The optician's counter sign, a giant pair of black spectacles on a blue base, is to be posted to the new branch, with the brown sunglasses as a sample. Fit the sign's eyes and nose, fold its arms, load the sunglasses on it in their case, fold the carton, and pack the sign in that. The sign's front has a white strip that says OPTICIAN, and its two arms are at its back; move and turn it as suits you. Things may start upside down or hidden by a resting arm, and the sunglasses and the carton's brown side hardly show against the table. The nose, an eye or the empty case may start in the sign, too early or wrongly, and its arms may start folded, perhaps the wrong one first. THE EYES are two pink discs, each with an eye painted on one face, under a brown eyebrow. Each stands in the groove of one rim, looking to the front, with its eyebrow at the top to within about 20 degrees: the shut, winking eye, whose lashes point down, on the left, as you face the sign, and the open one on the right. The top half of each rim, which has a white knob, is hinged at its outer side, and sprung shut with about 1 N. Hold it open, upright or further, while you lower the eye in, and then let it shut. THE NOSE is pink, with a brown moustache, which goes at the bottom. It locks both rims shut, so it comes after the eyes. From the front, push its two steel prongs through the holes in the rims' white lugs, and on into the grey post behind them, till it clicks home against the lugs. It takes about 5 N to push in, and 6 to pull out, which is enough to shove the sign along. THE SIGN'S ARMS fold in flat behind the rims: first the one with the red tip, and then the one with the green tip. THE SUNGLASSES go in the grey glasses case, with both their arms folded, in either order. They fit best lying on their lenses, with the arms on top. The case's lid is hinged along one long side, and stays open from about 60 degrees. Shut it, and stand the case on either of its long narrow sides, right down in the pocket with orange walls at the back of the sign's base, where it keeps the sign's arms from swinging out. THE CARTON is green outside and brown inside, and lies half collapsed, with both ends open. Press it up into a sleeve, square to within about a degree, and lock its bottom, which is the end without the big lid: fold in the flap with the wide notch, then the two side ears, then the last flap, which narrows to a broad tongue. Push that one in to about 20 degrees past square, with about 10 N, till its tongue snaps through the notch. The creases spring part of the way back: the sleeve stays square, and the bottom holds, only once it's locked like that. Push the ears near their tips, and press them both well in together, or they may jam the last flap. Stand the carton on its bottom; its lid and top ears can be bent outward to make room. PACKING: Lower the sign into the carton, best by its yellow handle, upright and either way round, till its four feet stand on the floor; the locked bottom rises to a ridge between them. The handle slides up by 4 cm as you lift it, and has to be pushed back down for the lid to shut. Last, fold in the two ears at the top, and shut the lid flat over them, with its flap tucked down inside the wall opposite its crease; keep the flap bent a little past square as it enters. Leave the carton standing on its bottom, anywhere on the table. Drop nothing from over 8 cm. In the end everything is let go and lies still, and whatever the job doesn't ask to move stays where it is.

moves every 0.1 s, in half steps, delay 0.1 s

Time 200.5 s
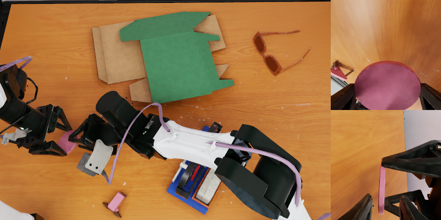C567 R442689307412548499452414517031 L437693308550585483501519598067

R496510505
R498508505
R499506506
R500508504
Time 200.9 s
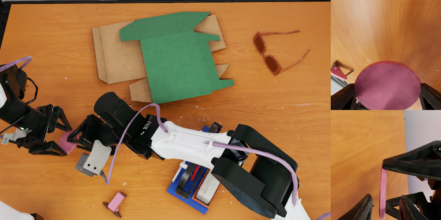C567 R441689307412548499452414517031 L437693308550585483501519598067

R500508504
R500508504
R500510504
R502510505
R500510504
R500510504
R500510504
R500510504
R500508504
R500508504
R501504503
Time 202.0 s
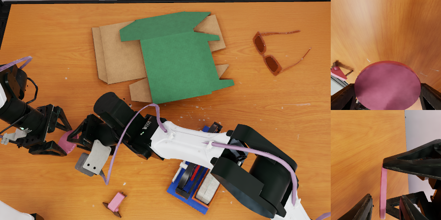C567 R441690307413549499452414517031 L437693308550585483501519598067

hold
hold
R502502501501502498494
R502502501501502498494
R502502501501500498488
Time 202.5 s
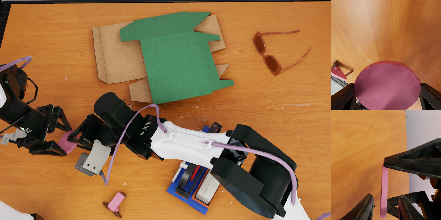C567 R441690307413549500452414517029 L437693308550585483501519598067

R500502500500500500488
R500502500500500500488
R502502501500500500491
R502502501500500500492
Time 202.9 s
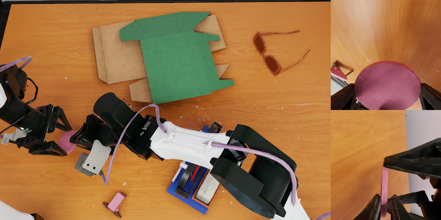C567 R441690307413549500452414517011 L437693308550585483501519598067

R502500501500500500494
R500498500502500501495
R500498500502500501495
R502498501502500501495
R502498501502500501504
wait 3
L500500500500500500526
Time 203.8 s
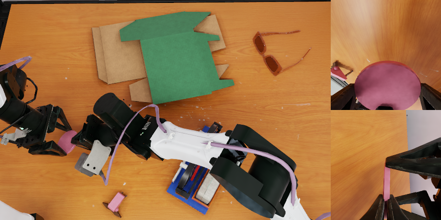C567 R441691307413549500452414518006 L437693308550585483501519598067

L500500500500500500526
L500500500500500500519
hold
hold
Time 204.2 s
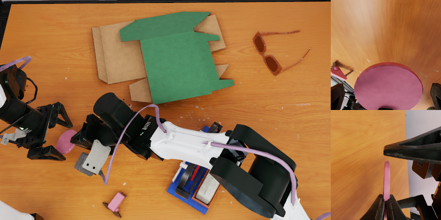C567 R441690308413549501452414517006 L437693308550585483501519598092

R503502497
R503502497 L492484503
R503502497 L484470506
R503502497 L476456509
R503502497 L471450507
R503502497 L477464497
